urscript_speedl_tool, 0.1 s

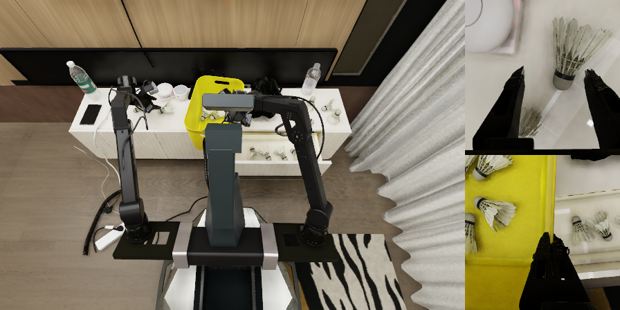R 24 767 597, 4 82 57, 99 6 -16, 3. L -392 878 783, 44 75 49, 53 22 -82, 54. Camera 950, 0 88 48, 100 0 0

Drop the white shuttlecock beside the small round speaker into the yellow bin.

speedl(in_tool([0.000, 0.000, 0.000, 0.00, 0.00, 0.00]), a=5) # right
rq_move(255) # right
speedl(in_tool([-0.046, 0.009, 0.047, 0.00, 0.00, 0.00]), a=5) # left
rq_move(120) # left
